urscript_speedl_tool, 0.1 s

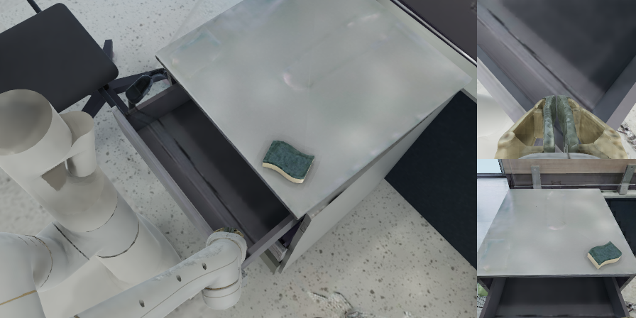R -23 1080 292, 7 82 57, 99 0 -13, 0. Camera 947, 0 91 42, 100 0 0

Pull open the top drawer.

speedl(in_tool([0.001, -0.003, -0.005, 0.00, 0.00, 0.00]), a=5)
rq_move(255)
